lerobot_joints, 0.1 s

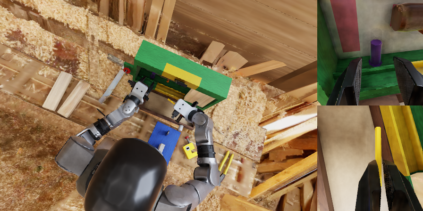R joints -46 -39 38 16 4 14 49, 341 -65 73, 31 60 -73, 95 -13 30, 6. L joints -14 15 -21 0 -17 8 22, 369 94 103, 98 -6 -17, -6 -100 0, 35. Camera 71 32 857, 28 -3 -96, 46 -87 16
{"right_j1.pos": -45.9, "right_j2.pos": -39.0, "right_j3.pos": 38.4, "right_j4.pos": 15.9, "right_j5.pos": 4.0, "right_j6.pos": 14.1, "right_j7.pos": 48.8, "right_grip.pos": 7, "left_j1.pos": -14.5, "left_j2.pos": 15.0, "left_j3.pos": -21.4, "left_j4.pos": 0.0, "left_j5.pos": -17.3, "left_j6.pos": 8.0, "left_j7.pos": 21.5, "left_grip.pos": 43}

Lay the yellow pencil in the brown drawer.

{"right_j1.pos": -46.8, "right_j2.pos": -38.4, "right_j3.pos": 38.1, "right_j4.pos": 17.1, "right_j5.pos": 4.2, "right_j6.pos": 13.1, "right_j7.pos": 48.8, "right_grip.pos": 0, "left_j1.pos": -14.5, "left_j2.pos": 15.0, "left_j3.pos": -21.4, "left_j4.pos": 0.0, "left_j5.pos": -17.3, "left_j6.pos": 8.0, "left_j7.pos": 21.5, "left_grip.pos": 42}
